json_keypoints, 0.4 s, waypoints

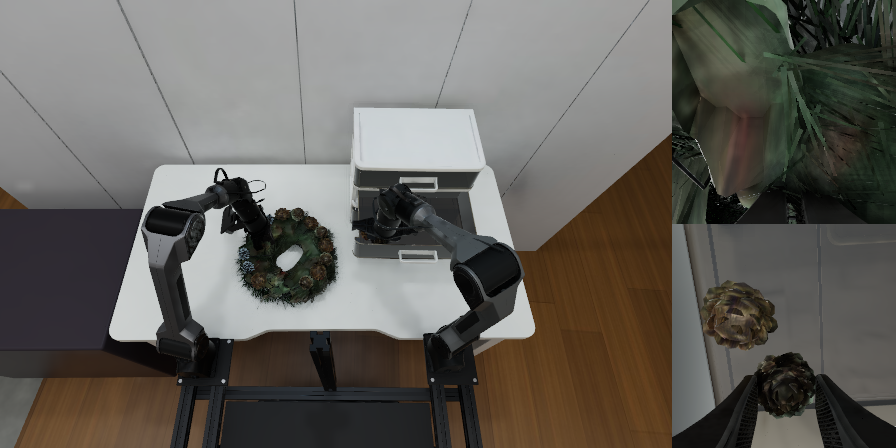R 270 -162 155, 9 3 -100, -10 -99 -4, 31. L 318 152 51, -22 -33 -92, 96 10 -27, 1. Camera -184 -22 1040, 49 -2 -87, -2 -100 1
{"right": {"points": [258.9, -164.8, 274.8, 272.3, -136.3, 156.3, 267.1, -187.0, 154.4]}, "left": {"points": [344.6, 192.4, 160.5, 328.1, 153.5, 47.7, 307.7, 151.5, 53.4]}}

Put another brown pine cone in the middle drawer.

{"right": {"points": [260.9, -164.7, 273.6, 275.0, -131.5, 155.3, 268.8, -191.7, 153.1]}, "left": {"points": [335.5, 198.6, 137.4, 313.6, 164.8, 23.8, 291.9, 162.7, 30.9]}}
